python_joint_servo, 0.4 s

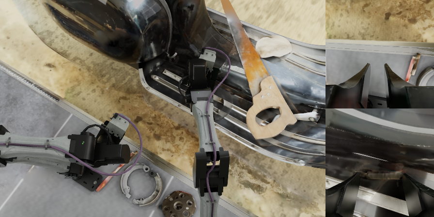R joints 34 140 125 -23 15 13, 554 50 333, 78 22 -59, 25 -97 -3, 71. L joints -60 53 43 -65 -47 -50, 164 205 361, 72 21 -66, 5 -97 -26, 24. Camera -4 -111 1336, 34 20 -92, 51 -86 0
right.servo_j([0.592, 2.440, 2.177, -0.393, 0.258, 0.228])
right.gripper.move(0.071)
left.servo_j([-1.049, 0.932, 0.757, -1.132, -0.815, -0.865])
left.gripper.move(0.024)

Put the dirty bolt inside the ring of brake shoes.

right.servo_j([0.657, 2.138, 1.902, -0.447, 0.295, 0.296])
right.gripper.move(0.030)
left.servo_j([-0.593, 0.715, 0.707, -0.881, -0.591, -0.216])
